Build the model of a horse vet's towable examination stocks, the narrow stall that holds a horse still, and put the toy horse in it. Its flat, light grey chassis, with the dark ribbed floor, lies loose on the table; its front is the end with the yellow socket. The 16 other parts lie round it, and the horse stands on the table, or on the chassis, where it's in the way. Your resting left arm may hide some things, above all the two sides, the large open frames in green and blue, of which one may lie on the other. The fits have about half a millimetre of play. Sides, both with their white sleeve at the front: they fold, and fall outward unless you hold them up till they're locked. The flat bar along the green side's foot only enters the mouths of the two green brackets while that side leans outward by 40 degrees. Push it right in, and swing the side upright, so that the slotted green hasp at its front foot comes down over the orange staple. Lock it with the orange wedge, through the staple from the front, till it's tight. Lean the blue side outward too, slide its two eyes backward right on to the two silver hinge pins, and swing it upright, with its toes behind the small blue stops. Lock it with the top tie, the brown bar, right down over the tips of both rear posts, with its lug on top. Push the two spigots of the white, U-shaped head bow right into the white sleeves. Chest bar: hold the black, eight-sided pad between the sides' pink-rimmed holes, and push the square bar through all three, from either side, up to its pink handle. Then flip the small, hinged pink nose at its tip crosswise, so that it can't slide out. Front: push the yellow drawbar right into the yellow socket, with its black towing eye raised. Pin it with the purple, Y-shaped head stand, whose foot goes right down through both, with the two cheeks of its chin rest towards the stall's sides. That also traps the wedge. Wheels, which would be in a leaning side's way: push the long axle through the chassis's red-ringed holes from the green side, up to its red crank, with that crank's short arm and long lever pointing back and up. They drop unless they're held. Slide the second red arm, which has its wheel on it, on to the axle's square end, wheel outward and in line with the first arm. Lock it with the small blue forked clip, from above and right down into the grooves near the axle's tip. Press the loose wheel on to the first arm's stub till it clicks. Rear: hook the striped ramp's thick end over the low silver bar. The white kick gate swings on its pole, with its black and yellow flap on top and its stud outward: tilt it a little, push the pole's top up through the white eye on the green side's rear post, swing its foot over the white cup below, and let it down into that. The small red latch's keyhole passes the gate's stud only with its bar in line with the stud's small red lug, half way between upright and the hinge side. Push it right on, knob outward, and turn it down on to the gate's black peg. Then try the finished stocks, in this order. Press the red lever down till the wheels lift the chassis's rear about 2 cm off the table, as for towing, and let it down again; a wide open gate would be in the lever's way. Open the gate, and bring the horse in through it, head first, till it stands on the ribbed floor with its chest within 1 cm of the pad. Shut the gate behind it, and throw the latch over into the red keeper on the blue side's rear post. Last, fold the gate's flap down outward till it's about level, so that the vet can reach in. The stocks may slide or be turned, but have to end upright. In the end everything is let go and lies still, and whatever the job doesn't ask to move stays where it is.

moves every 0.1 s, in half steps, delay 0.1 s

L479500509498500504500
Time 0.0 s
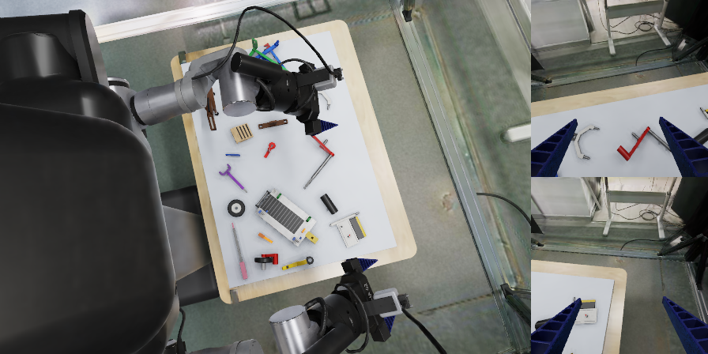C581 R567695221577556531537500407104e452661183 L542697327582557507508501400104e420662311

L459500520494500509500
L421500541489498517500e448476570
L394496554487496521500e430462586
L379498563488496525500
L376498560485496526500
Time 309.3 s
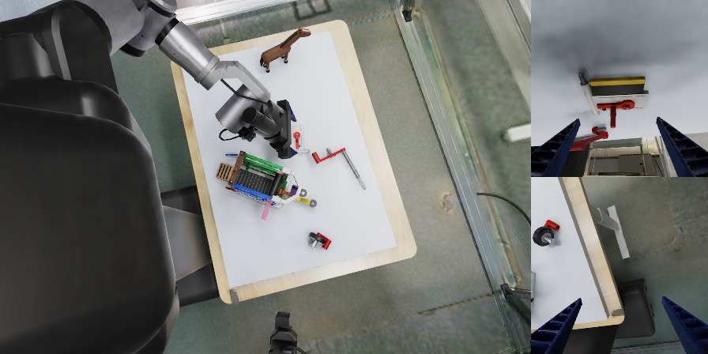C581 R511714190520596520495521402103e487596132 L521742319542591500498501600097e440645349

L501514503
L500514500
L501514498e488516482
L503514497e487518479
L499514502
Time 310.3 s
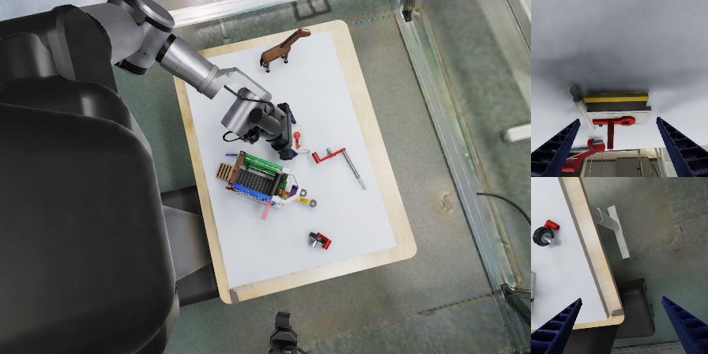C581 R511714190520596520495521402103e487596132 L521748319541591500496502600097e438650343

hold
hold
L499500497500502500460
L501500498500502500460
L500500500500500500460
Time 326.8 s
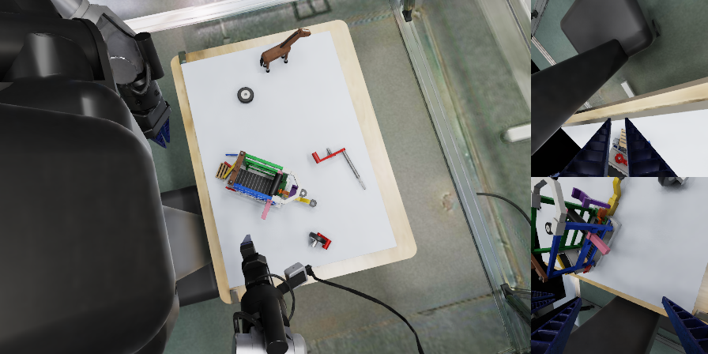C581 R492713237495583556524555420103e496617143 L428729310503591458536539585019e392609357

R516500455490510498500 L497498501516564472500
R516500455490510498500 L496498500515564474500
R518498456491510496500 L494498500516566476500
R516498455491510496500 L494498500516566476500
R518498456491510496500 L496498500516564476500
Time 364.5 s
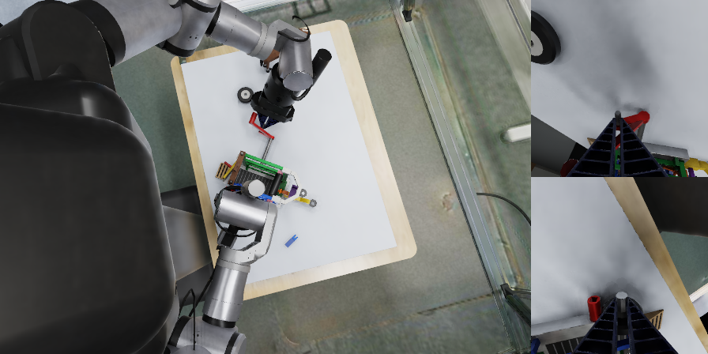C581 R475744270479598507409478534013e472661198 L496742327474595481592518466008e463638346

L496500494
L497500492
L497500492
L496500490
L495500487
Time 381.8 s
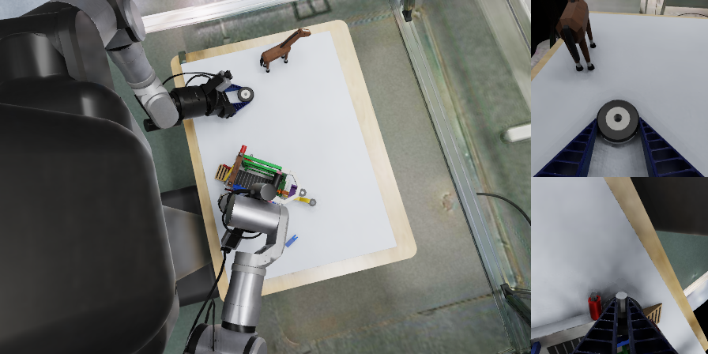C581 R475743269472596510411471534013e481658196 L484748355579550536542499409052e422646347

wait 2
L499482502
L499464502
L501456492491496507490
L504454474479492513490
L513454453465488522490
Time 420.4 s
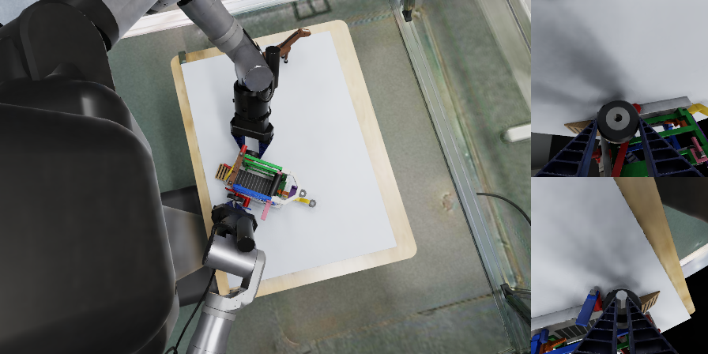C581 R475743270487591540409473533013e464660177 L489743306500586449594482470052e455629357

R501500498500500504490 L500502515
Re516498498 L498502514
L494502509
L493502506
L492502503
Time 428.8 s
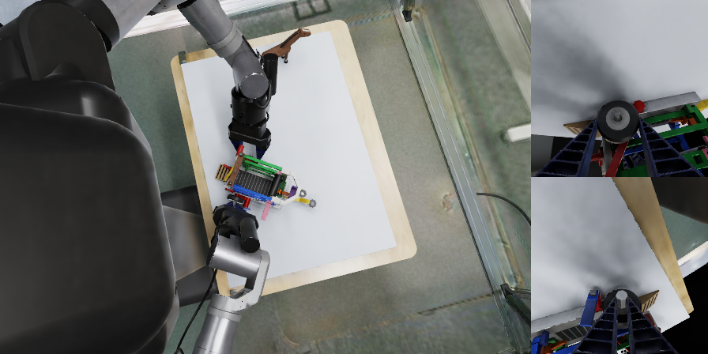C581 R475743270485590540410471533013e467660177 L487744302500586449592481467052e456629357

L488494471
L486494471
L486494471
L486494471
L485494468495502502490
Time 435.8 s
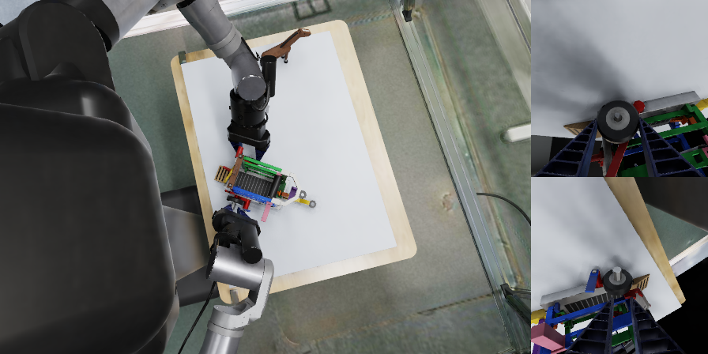C581 R477731266484590541410470532023e468657171 L487744301501587450592480467052e456629357

L498500499500500500514
L498500499500500500509
L498500499500500500507
hold
hold
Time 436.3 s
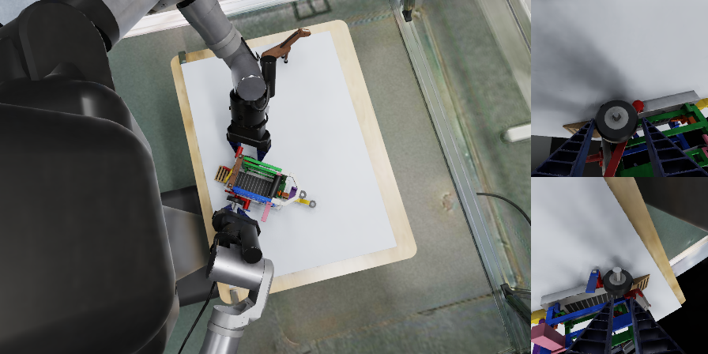C581 R477731266484590541410470532023e468657171 L487744301501586450592480467060e456628357

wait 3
L499488508
L498474514
L501458518
L502448516
L502458512
L500470504
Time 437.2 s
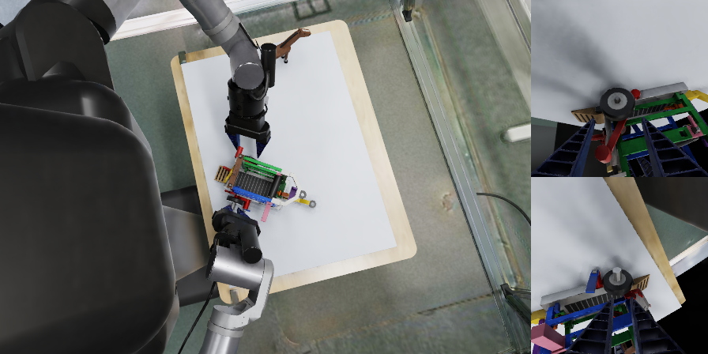C581 R477731266484590541410470532023e468657171 L486735305501587450592480467060e454622361

L497486501
L502496501
hold
hold
hold
R510496476495496496500 L502496505499500502460
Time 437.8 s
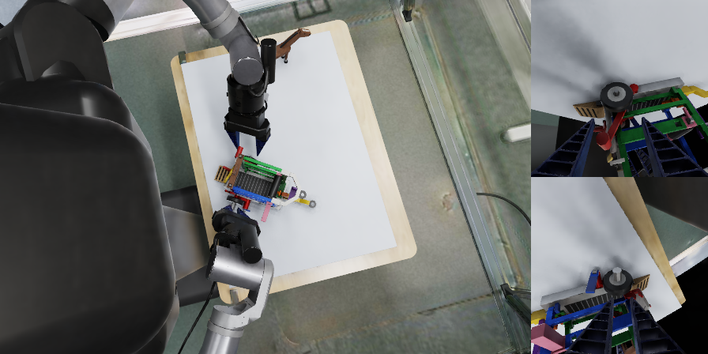C581 R477732266484590541410470532023e469657170 L486733305501587450592480467060e454619363

R521490454490492492500 L503492514501500503460
R538478427484486485500 L509486532501500503462
R549470406480482481500 L511482541500500504482
R556468395478480480500 L510474549503498510494
R555466397478480480500 L507466552504498512500
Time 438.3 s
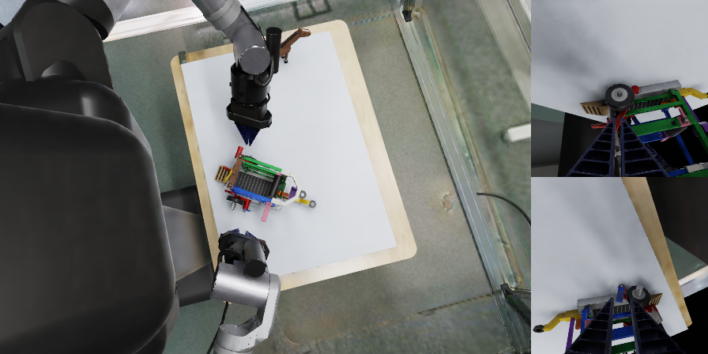C581 R484728247490596526405484526023e473652162 L486729311496587450593484466009e454617364

R553468396478480480500 L498454525504498512500
R551468396478480480500e515456452 L486448498504498517500
R554468394477480482500e511454453 L473456465501500513500
R552468394477480482500 L474468453501500509500
R553468392478480480500 L474488453501502507500
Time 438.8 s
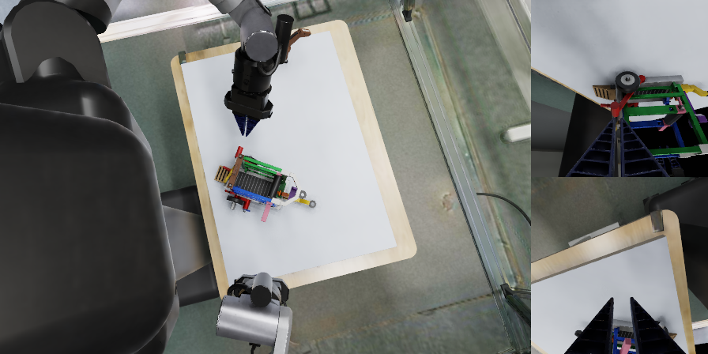C581 R499721215506600501400506507023e479638148 L483718311486587452595498469009e455610365

R552468394478480480500 L482506460500502504500
R546472404481482484500 L488520471
R541474415482484486500 L492526484
R529482440487490490500 L495522496
R519488464492492493500 L496516498
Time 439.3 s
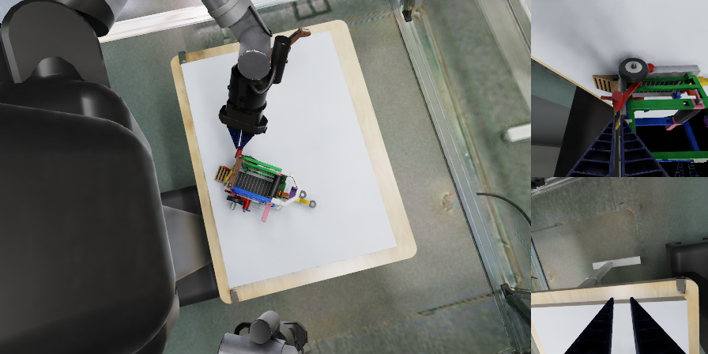C581 R509715192520597486402519491023e481625138 L480722305484586452595500468009e458611364

R508494486497496497500 L500508500
L498504499
R498498504
R500498506
R500498504
R500498506
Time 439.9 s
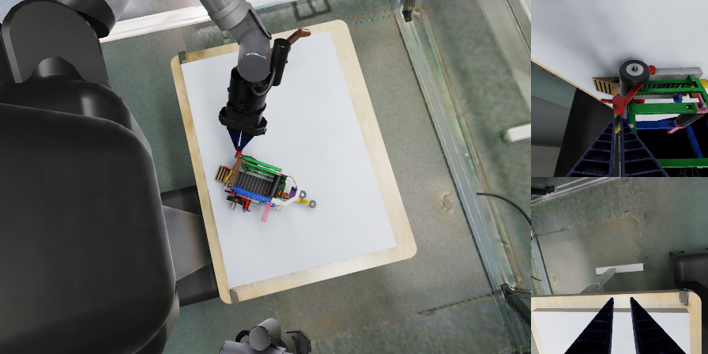C581 R511714188522596483403521489023e481622136 L480723305484587453595500468009e458612363

R500498506
R500498506
R500498504
R500500504
R500500504
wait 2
L500508500
L500518500
L492516503
L487512505
L482510508
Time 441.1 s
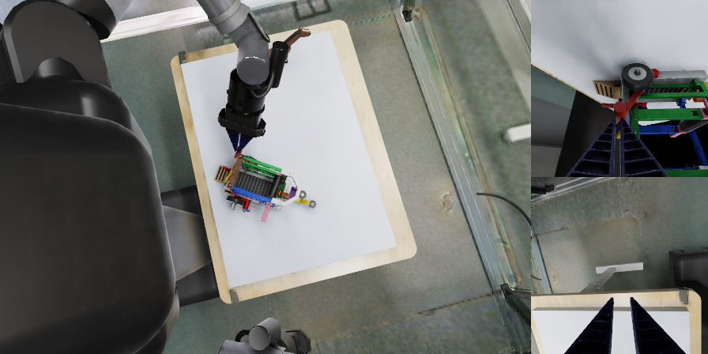C581 R511714189522596484403521489023e481622136 L479726304484586452595500468008e458614363

L480514511
L480518511
L480520511
L485518511
L487518510
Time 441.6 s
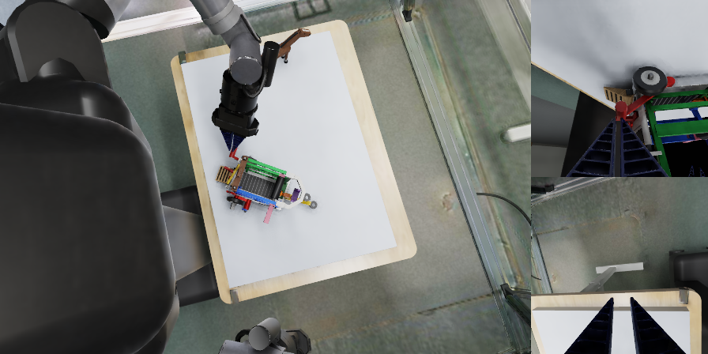C581 R511714189522596484403521489023e481622136 L474729306483586452595500468008e455615363

L493512508
L498506506
L500504504
L500504504
L500504504
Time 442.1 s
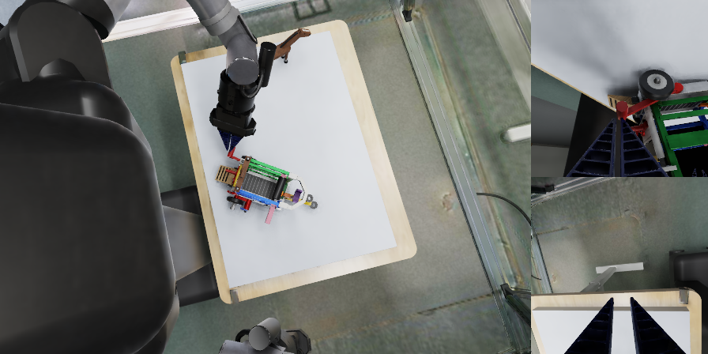C581 R511714189522596484403521489023e481622136 L473730306483586452595500468008e455616363

L500502504
L500502504
L500502504
L500502504
L500502504
L500502504
L500502504
L500502504
L500502504
L507496503
L513490501
L516488498
L515488500
L518488499
L520488498
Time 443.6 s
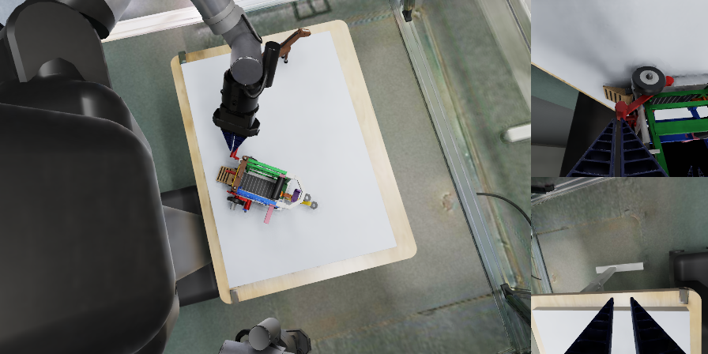C581 R511714189522596484403521489023e481622136 L476728305484586452595500468008e456615363

L520490498
L520492498
L511486500
L506478500
L502484501
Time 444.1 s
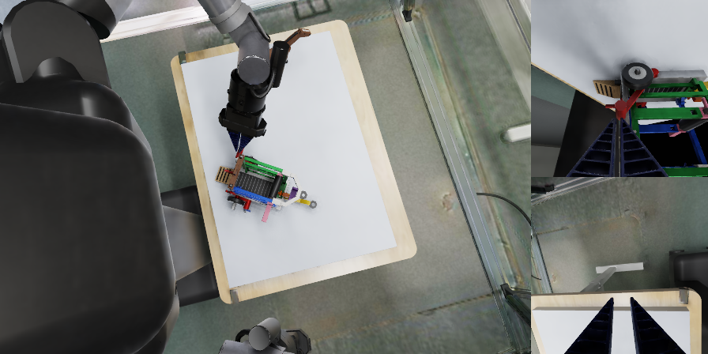C581 R511714189522596484403521489023e481622136 L480724304484587453595500468008e458614363

L502494501
hold
hold
Le477518504
Le455538505
Le445548502
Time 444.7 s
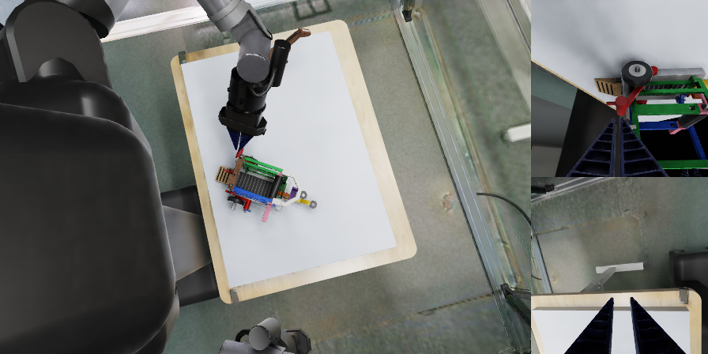C581 R511714189522596484403521489023e481622136 L480723305483587453594500467008e455615363

L502498494e448550496
L502498494e448552490
L502498496e450552484
L503498497e454552479
L503498497e459552474
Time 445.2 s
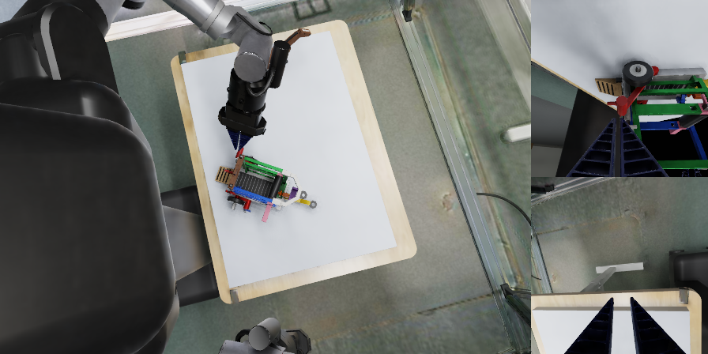C581 R511714189522596484403521489023e481622136 L479723305483587453594500467008e442627362

L503498497
hold
hold
hold
hold
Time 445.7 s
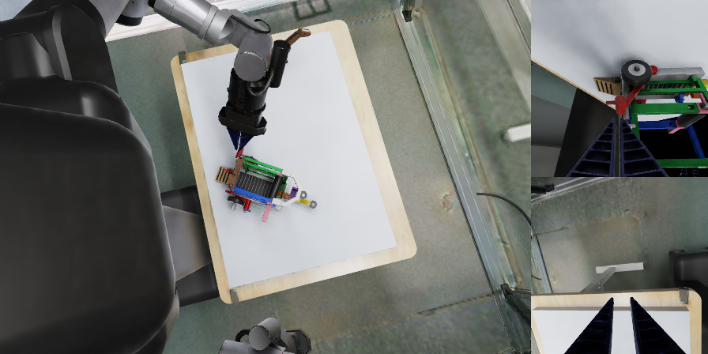C581 R511714189522596484403521489023e481622136 L480723305484587453595500468008e437632360

L502480505500500500510
L504460510500500500510
L500464506499476508506
L493474497496456516500
L480490492494444521500
L480496490493438523500
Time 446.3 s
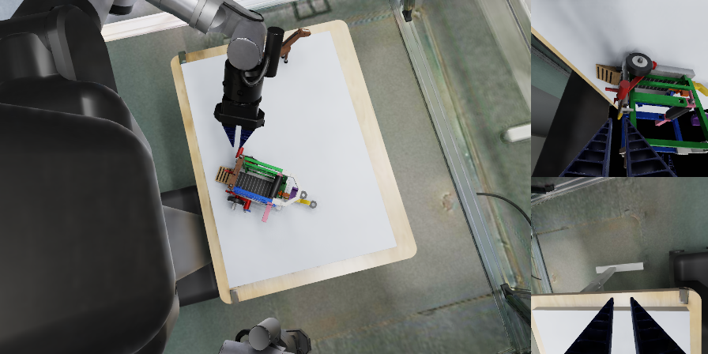C581 R511714189522596484403521489023e481622136 L479716305488584448599508489017e433629362

L477500488493438523500
L480500490495440524500
L479500487494440526500
L479500487493438523500
L477512488493438523500
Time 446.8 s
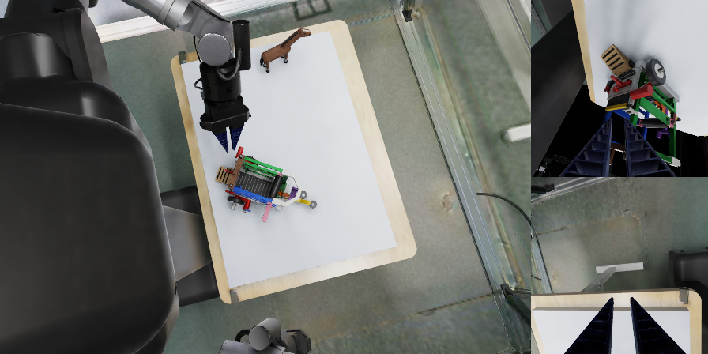C581 R511714189522596484403521489023e481622136 L475716302503580440585530544018e419625363

L477524488493438523500
L479540487495438524500
L477550486495438524500
L480554479494452519500
L488556476494464515500
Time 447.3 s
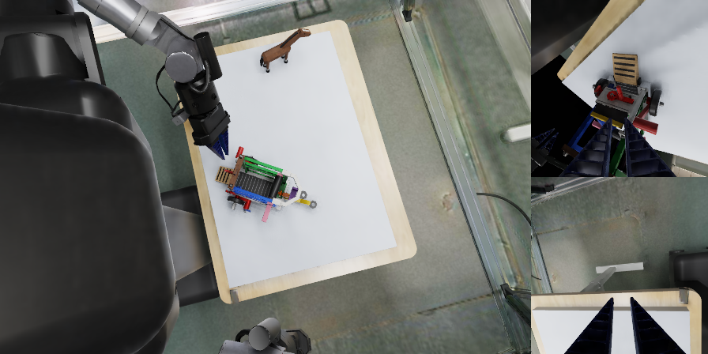C581 R511714189522596484403521489023e481622136 L470725299520579442541547578018e408626359

L500544478497482507500
L501534481
L506516491
L501504498
hold
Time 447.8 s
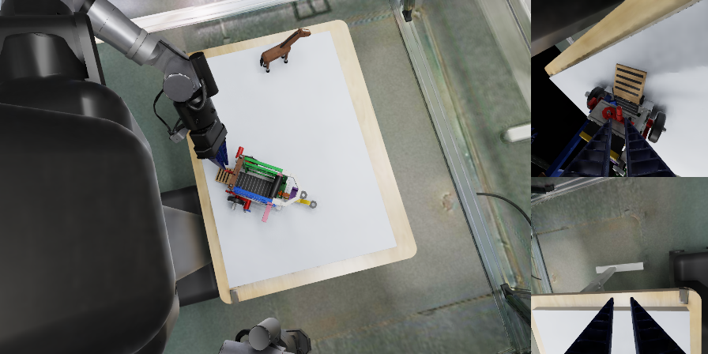C581 R511714189522596484403521489023e481622136 L470733294523579443529550581018e406633353

hold
Le480512481
Le463524459
Le458530448
Le464530446
Le469528449
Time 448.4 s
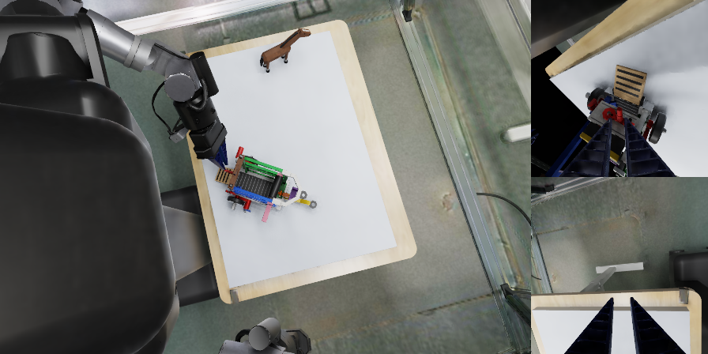C581 R511714189522596484403521489023e481622136 L470733294522579443530550581018e400638347

hold
hold
hold
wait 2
L503510493
L505520487
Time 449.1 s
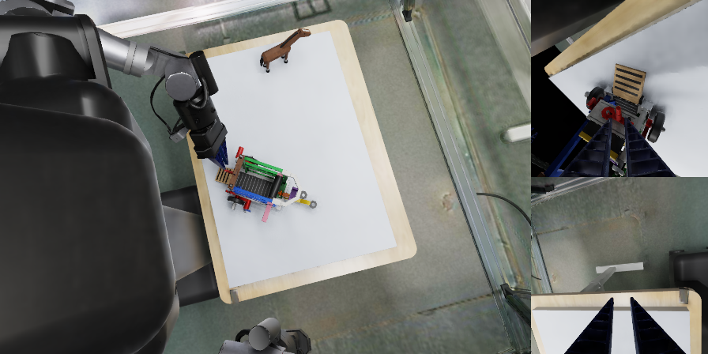C581 R511714189522596484403521489023e481622136 L470733294523579443529550582018e397641340

L507522483
L506522485
L504512491
L502504496
hold
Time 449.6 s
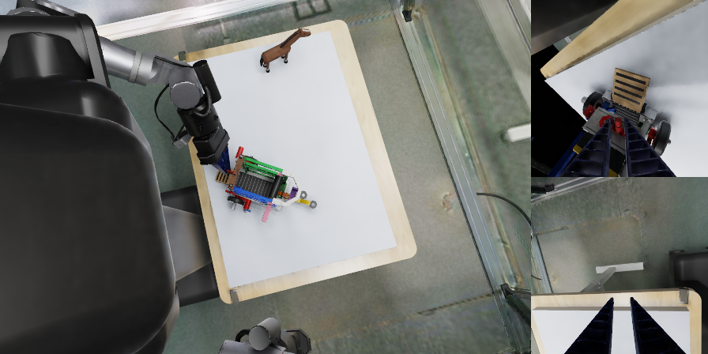C581 R511714189522596484403521489023e481622136 L471738291523579443529550582018e399644338

hold
L501500498500498500495
L501500498500498500495
L499500497500500500495
L500500500500500500495
L501498498500500500495
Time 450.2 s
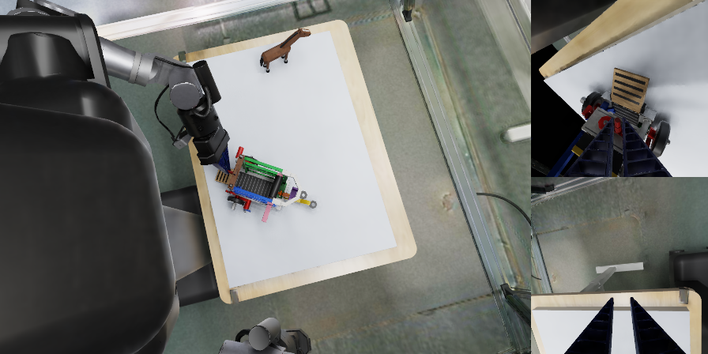C581 R511714189522596484403521489023e481622136 L471738291523579444529550582011e399644338

L501498498500500500495
L501498498500500500495
L498500499500500500495
L498500499500500500495
L500500500500500500495
L501498498500500500508
hold
